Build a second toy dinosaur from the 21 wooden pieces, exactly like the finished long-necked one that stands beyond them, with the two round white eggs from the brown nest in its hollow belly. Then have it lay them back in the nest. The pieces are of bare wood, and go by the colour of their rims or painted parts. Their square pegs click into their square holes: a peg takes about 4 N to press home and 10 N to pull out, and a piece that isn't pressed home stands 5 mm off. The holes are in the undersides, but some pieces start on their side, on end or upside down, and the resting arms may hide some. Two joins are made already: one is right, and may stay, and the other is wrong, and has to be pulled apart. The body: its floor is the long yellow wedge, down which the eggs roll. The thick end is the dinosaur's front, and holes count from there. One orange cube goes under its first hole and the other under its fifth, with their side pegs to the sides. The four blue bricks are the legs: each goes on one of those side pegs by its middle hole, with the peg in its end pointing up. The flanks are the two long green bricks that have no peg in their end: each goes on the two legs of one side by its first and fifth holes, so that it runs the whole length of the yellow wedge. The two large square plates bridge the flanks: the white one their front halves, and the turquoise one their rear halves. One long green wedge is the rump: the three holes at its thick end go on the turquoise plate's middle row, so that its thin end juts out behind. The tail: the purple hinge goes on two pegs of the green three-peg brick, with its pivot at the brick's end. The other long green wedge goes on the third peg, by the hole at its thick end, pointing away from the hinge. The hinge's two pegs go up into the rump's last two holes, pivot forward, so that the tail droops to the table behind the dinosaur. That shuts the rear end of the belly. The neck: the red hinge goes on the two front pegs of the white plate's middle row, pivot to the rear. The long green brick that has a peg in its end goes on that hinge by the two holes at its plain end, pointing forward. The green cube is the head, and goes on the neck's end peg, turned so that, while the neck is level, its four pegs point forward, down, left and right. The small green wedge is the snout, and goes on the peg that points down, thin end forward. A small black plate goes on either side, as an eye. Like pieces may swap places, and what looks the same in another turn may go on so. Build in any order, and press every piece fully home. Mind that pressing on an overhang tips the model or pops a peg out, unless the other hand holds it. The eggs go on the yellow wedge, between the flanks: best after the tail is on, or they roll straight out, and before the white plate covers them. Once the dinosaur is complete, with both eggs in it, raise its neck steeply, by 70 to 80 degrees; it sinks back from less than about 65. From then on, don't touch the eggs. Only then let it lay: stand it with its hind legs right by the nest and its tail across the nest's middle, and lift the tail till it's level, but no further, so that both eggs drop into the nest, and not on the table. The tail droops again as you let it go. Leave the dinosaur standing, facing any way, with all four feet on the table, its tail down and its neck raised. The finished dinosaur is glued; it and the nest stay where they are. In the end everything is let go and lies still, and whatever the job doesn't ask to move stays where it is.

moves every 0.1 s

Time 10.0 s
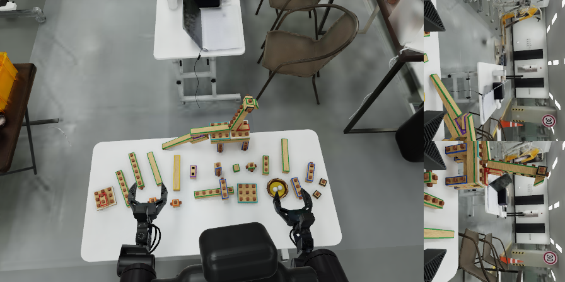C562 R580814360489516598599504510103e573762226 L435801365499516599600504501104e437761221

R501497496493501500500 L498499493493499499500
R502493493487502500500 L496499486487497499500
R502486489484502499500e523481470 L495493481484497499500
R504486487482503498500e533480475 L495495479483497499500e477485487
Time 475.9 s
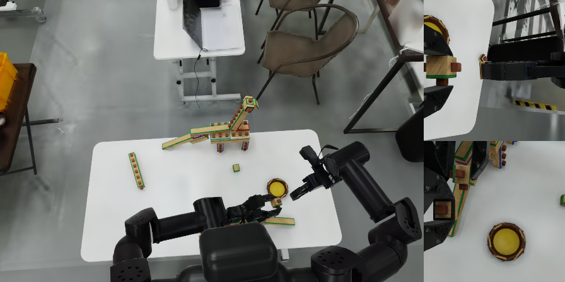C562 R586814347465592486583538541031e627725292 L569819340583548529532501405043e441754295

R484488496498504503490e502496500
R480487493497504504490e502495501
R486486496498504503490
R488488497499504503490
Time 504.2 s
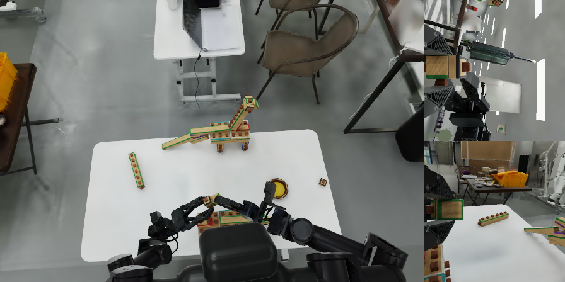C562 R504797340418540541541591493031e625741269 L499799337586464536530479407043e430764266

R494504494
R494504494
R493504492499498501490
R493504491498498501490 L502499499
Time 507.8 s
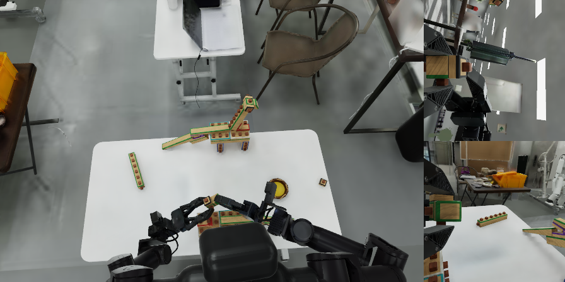C562 R505796340418540542541591494047e625741269 L499799336586464535530479407043e431764266

R498501496
R498502497
R499502497
R512499493499500499500 L487505495
R526496489499500498500 L474510490499500499490
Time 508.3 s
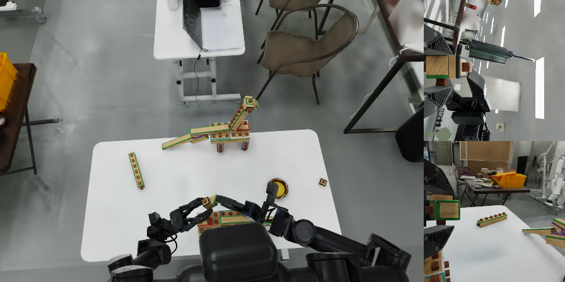C562 R507795339418540542541591494047e627738268 L496799335586463535529479407043e430764266

R530496488499500497500 L471513490
R530505494498501494511 L488506495494500500490
R532512500498502492511 L502498500490500500490
R535516503498503491508 L508493497488501499490
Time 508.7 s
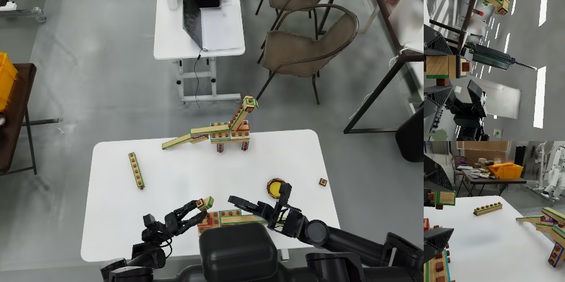C562 R520796339423547543548587492055e634729267 L493801334585467540530469410043e425763263

R524512501498502494500 L505495496492501499490
R522513502498502494500 L508495496492502499490
R528516504498502492500 L512494500490501499490
R534519506498503490500 L514491500489501499490
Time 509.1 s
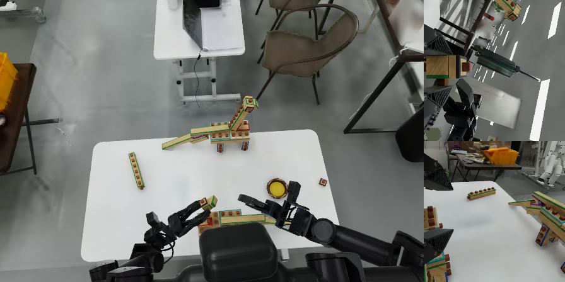C562 R531801342430555545557582489056e636723267 L496799334585471544529456415043e417759261

R524513504498502493500 L509493500493501499490
R523513504498502494500 L509494500493501499490
R528516505498502492500 L512496503489500499490
R534518507498503491500 L515494502489501499490
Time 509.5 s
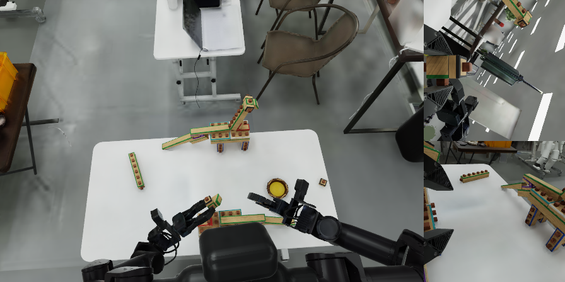C562 R542806345437562547564575485056e638720267 L501798335585476548528444422043e412756260

R523512505499502494500 L509495501493501499490
R523513505499502493500 L509496501493501499490
R528515506498503492500 L512498502490500499490
R534517508498503491500 L515496502489501499490
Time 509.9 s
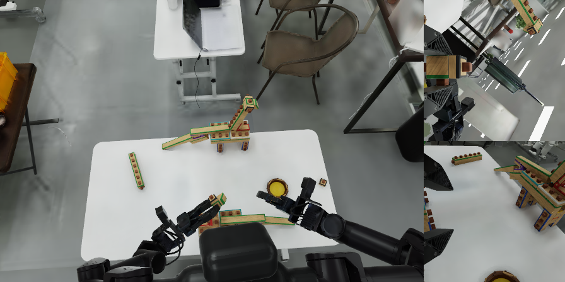C562 R553811348446569548571568482056e639717267 L506797336584482550527433431043e409754261

R524512505499502493500 L510497502492501499490
R523512505499502493500 L509497503493500499490e497498497
R528515506498503492500 L511499503490500499490e497498497
R534517507498503491500 L513497502489500498490
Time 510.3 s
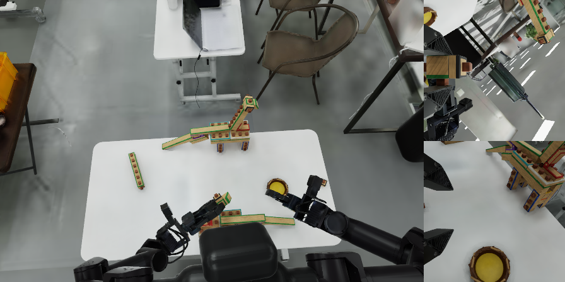C562 R563816351455575549577560478056e639717268 L510797337584488552525423441043e408752261

R523511505499502494500 L509497502493500499490
R523512505499502493500e499504497 L510497503493501499490
R528515506498502492500e498506497 L511499504490500499490
R533519505498503491500 L514497504489500499490
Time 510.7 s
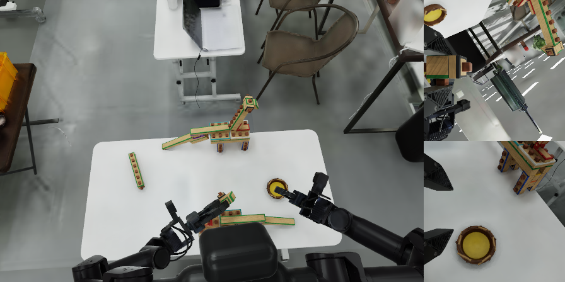C562 R575820355465579550582552475056e639717267 L515797338584494554524415453043e407752262

R522514502498502494500 L510497501493501499490
R521514502498502494500 L510497502493501499490
R527515505498503492500 L512500503489500499490
R532517507498504491500 L515497503489500498490
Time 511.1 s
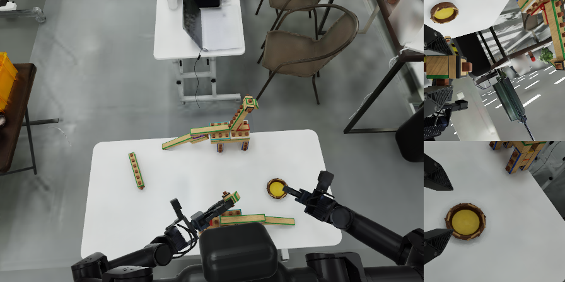C562 R586826358476583550586542471056e638719268 L519798339584500554523409465043e407751263

R520513504499502495500 L510496503493500499490
R521513503498502494500 L510496504493500499490
R527516504498502492500 L512497505490500499490
R531518507498503491500 L515496505489501498490
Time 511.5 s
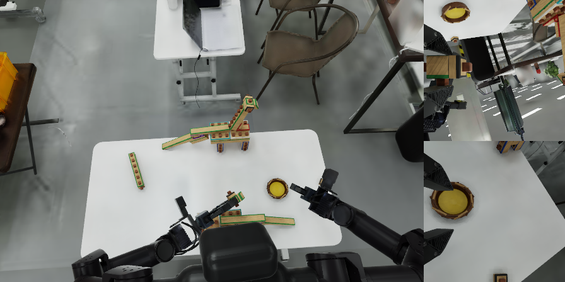C562 R597830361486585550589533468056e637721269 L524798340584507553521405479043e407751264

R521514503498502494500 L511495504494501498490
R520513503498502495500 L510496505494500499490e504504500
R527516504498502493500 L512498504490500499490
R532518506498503491500 L515496504489500498490
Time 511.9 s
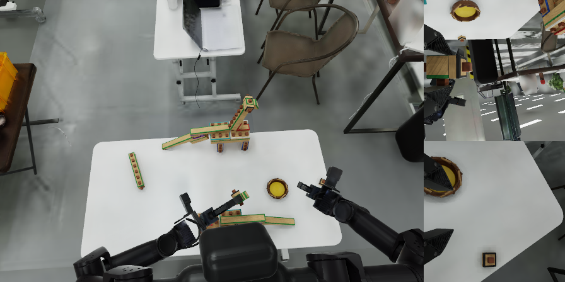C562 R607835364497587549590524464056e635725270 L529798341585513552519402492043e409752266

R520513503498502494500 L511497503493500499490
R519513503498502494500 L511495505493500498490
R526516504498503492500 L512497505490500498490
R531519506498503491500 L515496505489500499490
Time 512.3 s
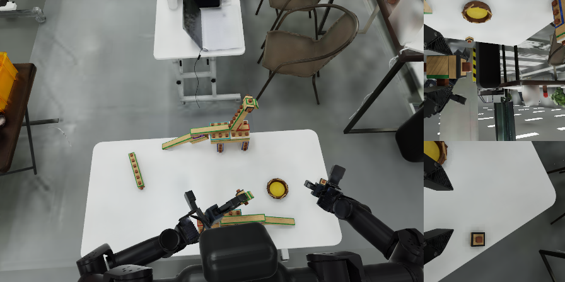C562 R618840367508587548591514461056e633729272 L533798342585519549518402507043e411753268

R519514503498502494500 L511495505494500499490
R519513504498502494500 L511495504494500498490
R526516505498502493500 L512499505490500499490
R531518506498503492500e486518508 L515499506489500499490
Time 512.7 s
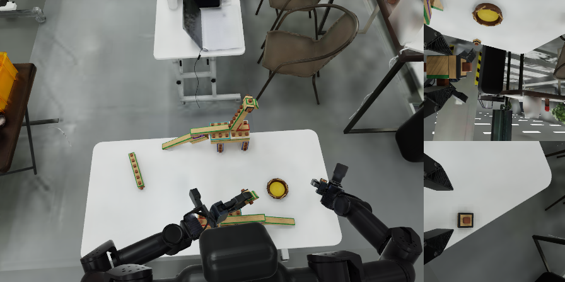C562 R629845370518586547590504458056e630733275 L538798343585524546516403520043e414755270

R519513504498502494500e489514505 L510497506494499499490
R504507500 L513500505490500498490
R498503498 L519505506483500498490
R499502498 L524506509482500498490
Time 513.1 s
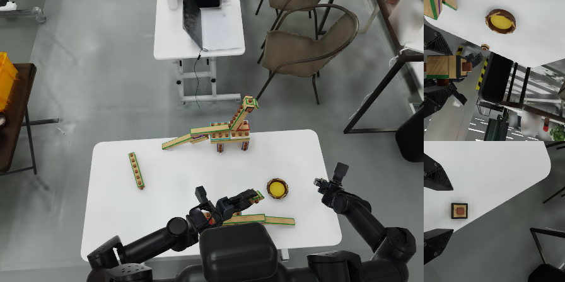C562 R632847371522586546590501456056e627736276 L544801344586531541514409539043e419757273

R498502498 L524508509483500498490
R498502498 L522512508484500498490e526510507
R499502498 L519512508486499498490e525509505
R499502498 L515510506488499498490
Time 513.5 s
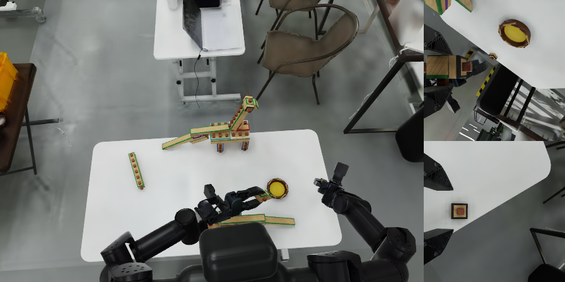C562 R632847371522586546590501456056e627736276 L552805346587536534512419557043e427760277

R499502498 L512510504491500499490
R499502498 L509507506494499499490
R499502498 L507506505495499499490
R499502499 L506505503496500500490
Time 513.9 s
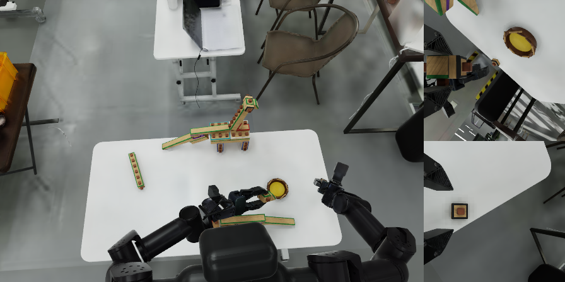C562 R632847371522586546590500456056e627736276 L556809346588539529510426567043e432761279

R499502499 L505505504496500500490
R499502499 L505504504496500499490
R499502498 L504504504497500500490
R499501498 L504503504497500500490
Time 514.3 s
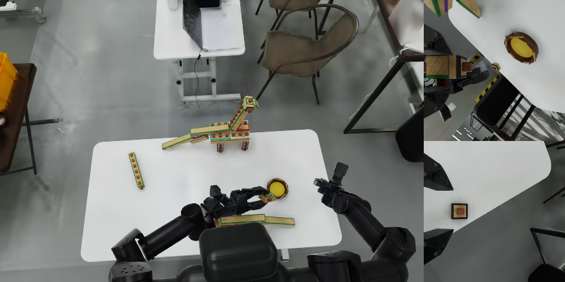C562 R632847371522586546590500456056e627736276 L558812347588540526510430571043e435761280

R499501498 L503501504
R499502498 L501500503
R500502498 L500499503
R500502498 L500499502
R500502498 L500499502
R499502498 L500498502
L500498502
L500499502
L499499503
L499499503
L499499503
L499499502
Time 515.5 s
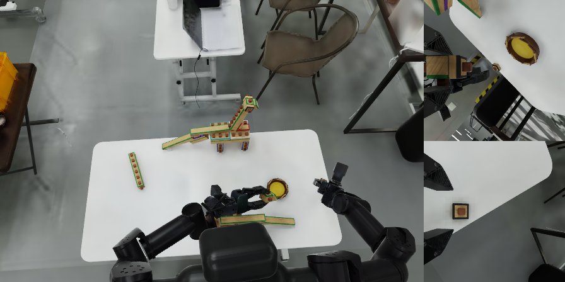C562 R632847371522586545590500456056e627736276 L559812347588540526510431572043e436761281

L499499502
L500500502
hold
R503510505
R506518509
R506519510500501501500
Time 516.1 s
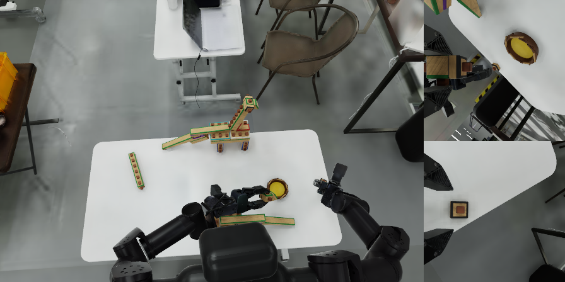C562 R634852372522587545590500456056e624739279 L558812348588540526510431572043e436761281

R505514510
R504510508
R502508507
R502506507
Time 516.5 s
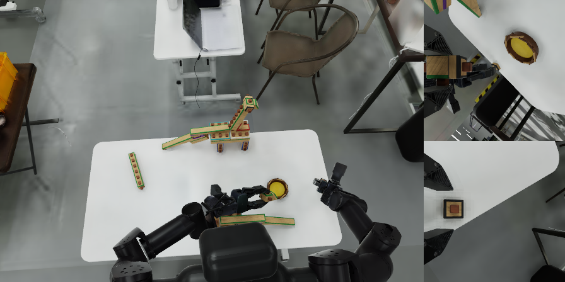C562 R635857375522587545590500456056e619742282 L558812348588540526510431572043e436761281

R501506506
R501505505
R501505505
R502505505
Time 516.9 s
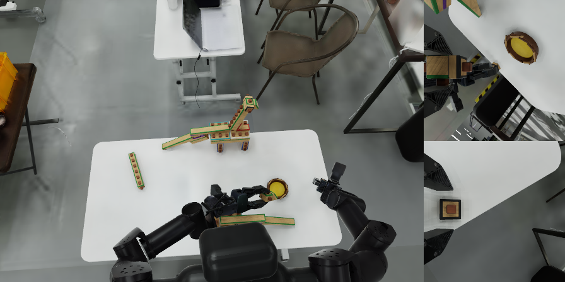C562 R636859376522587545590500456056e617744285 L558812348588540526510431572043e436761281

R501504505
R501502503500501500460
R500500502500501500460
R501499501501500500460
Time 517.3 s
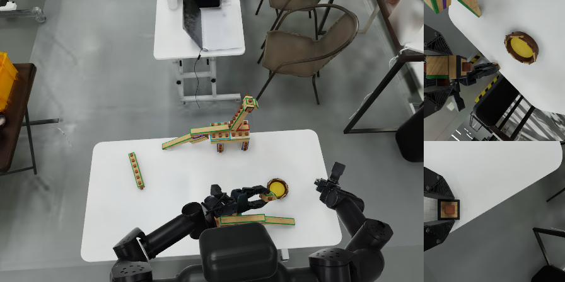C562 R636861377522587545589500455031e615745286 L558812348588540526510431572043e436761281

R501498502501500500470
R501499501500500500470
R501499500500500500470
R502499501
R502499501
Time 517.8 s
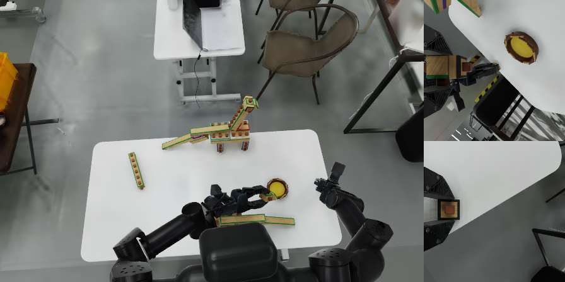C562 R635861377522586545590501455031e615745286 L558812348588540526510431572043e436761281

R502499500
hold
R501499501
R502499501
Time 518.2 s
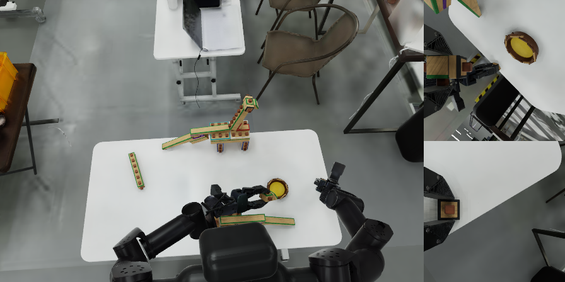C562 R635860377522586545590501456031e615745286 L558812348588540526510431572043e436761281

R502499501
R502499501
R501499501
R501498501
R501498501
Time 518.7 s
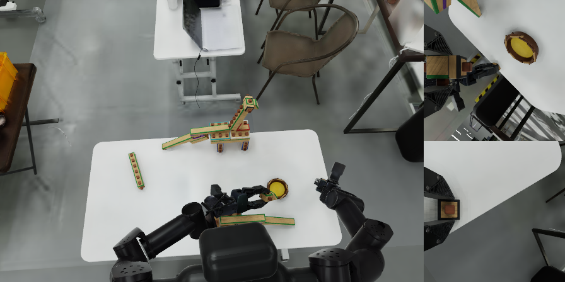C562 R635860377522586545590501456031e615745286 L558812348588540526510431572043e436761281

R501499501
R502499500
R502499500
hold
R502499500
R502499500
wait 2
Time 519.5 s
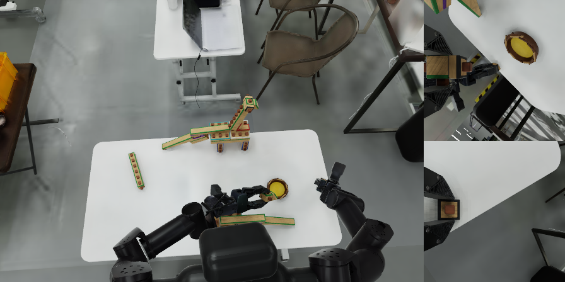C562 R636860377522586546590501456031e616744285 L558812348588540526510431572043e435761280

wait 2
R496486498501499501490 L486497497501497501490
R492472496503498501490 L472494494502495502490
R495473495503498501490 L473497491501496502490
R487480489505496502490 L497506498
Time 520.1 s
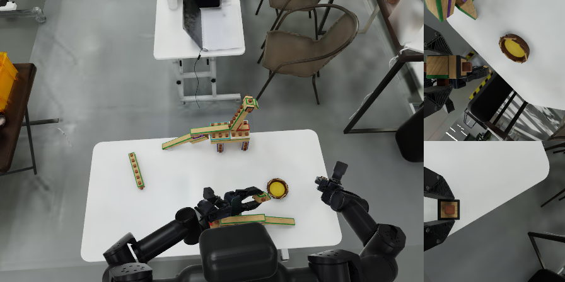C562 R633851376519584550590504458031e623740279 L551810347585541532508429570043e430761276

R479480486508495503490 L519512505
R474482480508494503490 L529514508
R473484478509493503490 L519507504
R472485478509493504490 L507502500
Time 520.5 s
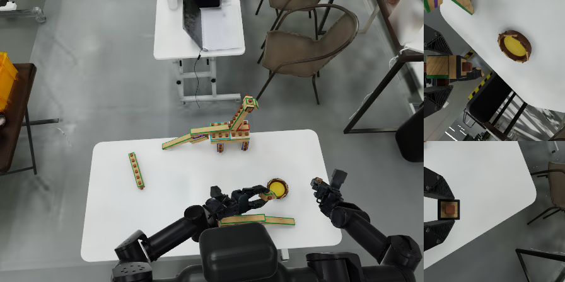C562 R622842371511577563593515466031e630734269 L558814349586541532508429571043e437762279

R473487477508493504490
R473485479509493503490 L501502498
R472485479509493503490 L501502498
R472487479508493504490 L500501499
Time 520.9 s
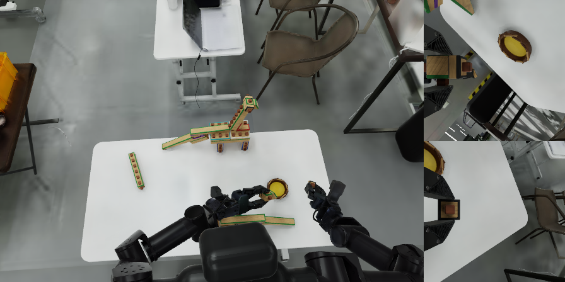C562 R613835365502569573595522476031e634730262 L559814349586541532508430571043e437762279

R472487478508493504490
R472486478509493503490e501499482
R471487478509493504490e499501482
R472487479509494504490
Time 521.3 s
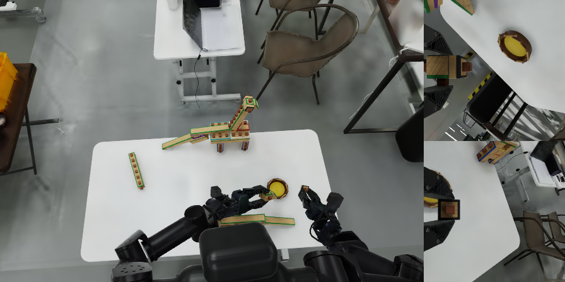C562 R601827358490556582595531491031e635729256 L559814349586541532508430571043e437762279

R472486480509494504490
R471486480508494504490
R471486479508494504490
R470485480509493504490
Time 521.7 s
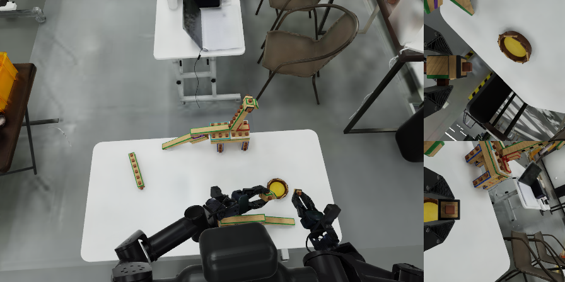C562 R590819351479543588593536504031e634730251 L558814349585541532508430571043e437762279

R471487480509493504490
R472487480509494504490
R472486480509494504490
R472486481509494504490
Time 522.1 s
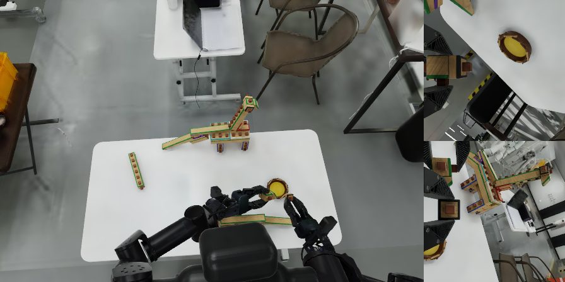C562 R579812344469529591590540518031e631733247 L558814349585541532508430571043e437762279

R474488484508494504490
R476490487507495504490
R479492490506496503490e489512488 Le498497505
R482494491505497502490e490510490 Le497497505
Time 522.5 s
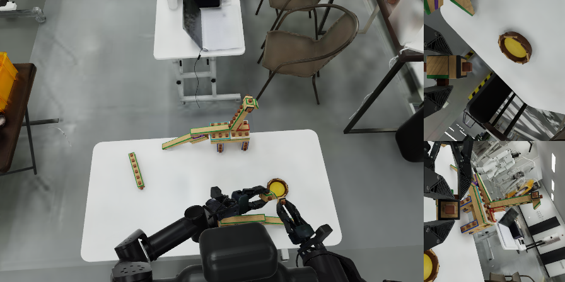C562 R570807339461518590586541529031e628737243 L558814349586541532508430571043e437762280

R488496494504498501490
R490499498503498501490
R491502502
R492503504
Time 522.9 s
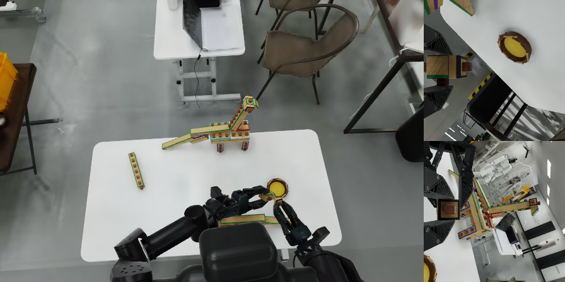C562 R566807338460515590585541531031e625740242 L558814349585541531508430571043e436761280

R491503504501499500490
R491503503
R492503503501499501490
R494502502
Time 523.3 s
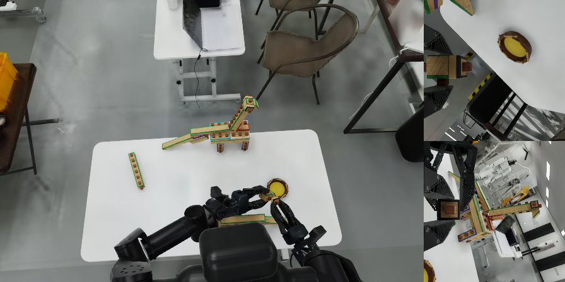C562 R564808340459514590585541532031e624742242 L558814349585541531508430571043e436761281

R496501502
R497501501
R498501500
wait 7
R501502501500499500490
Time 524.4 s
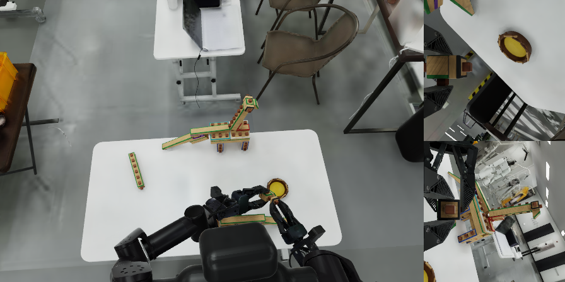C562 R563808340458513590585542533031e623743242 L558814349585541531508430571043e436761281

R503503503500498501490
R504503503
R501502503
R499502502
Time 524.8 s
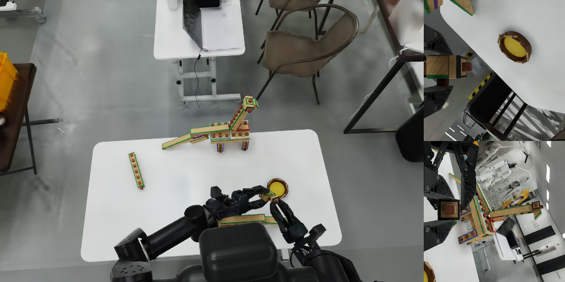C562 R564809341457513589584542534031e623743243 L558814349585541531508430571043e436761281

R499501502
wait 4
R500501500
R500502501
R500502501
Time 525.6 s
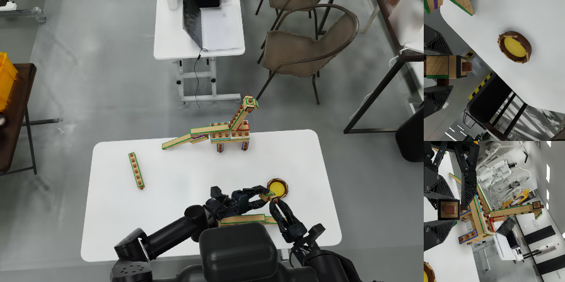C562 R563810341457513589584542534031e622744243 L558814349585541531508430571043e436761281

R500501502
R499501502
R499501502
R499501501
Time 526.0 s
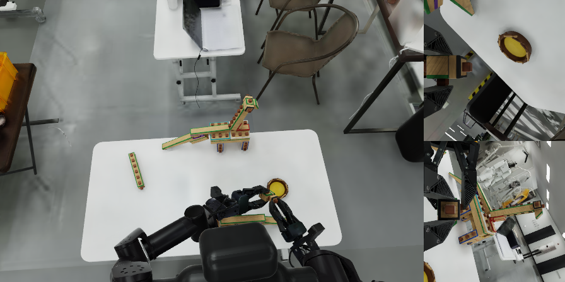C562 R563810342457513589584542534031e622744243 L558814349585541531508430571043e436761281

R499502501
R499501501
hold
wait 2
R498502502499500500490
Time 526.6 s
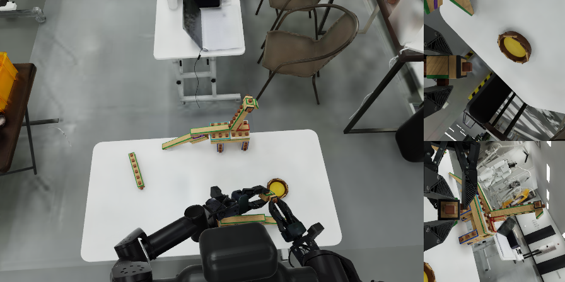C562 R563811342457513589584542534031e621745243 L558814349585541532508430571043e436761281

R496504504
R496503504
R497503503 L503498498
R497503503 L504497497
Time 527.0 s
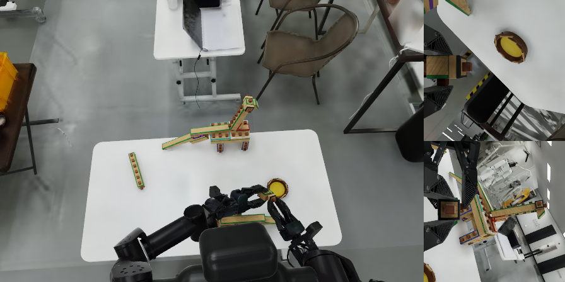C562 R562812344457514589584543534031e621746244 L557815350585542533508430571043e436761281

R496505503499499500490 L504497496
R495506504 L505496495
R496505503499499501490 L506495494
R496505503 L508494492
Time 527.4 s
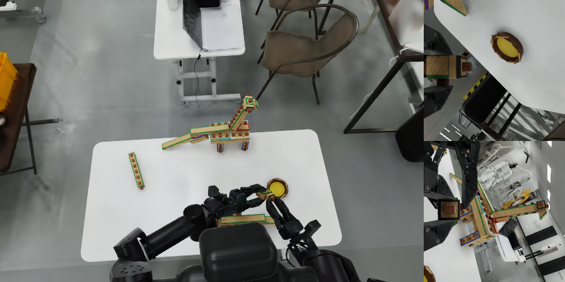C562 R561813345456514589583543534031e620747244 L556816351584543533508430571043e436761281

R500500500 L509493491500502498490
R500500500 L510493491500502497490
R500500499 L510493490500502497490
R500501498 L509494491500503498490
